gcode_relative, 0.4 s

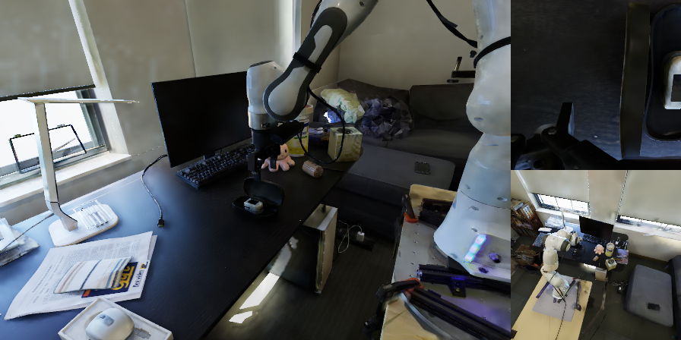R 548 -34 113, 1 -3 -100, 7 100 -3, 88. Camera 154 625 504, 50 -75 -44, -85 -53 -5

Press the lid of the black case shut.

G91 G1 X2.0 Y37.4 Z-19.0 A0.2 B0.0 C0.0 S88.2
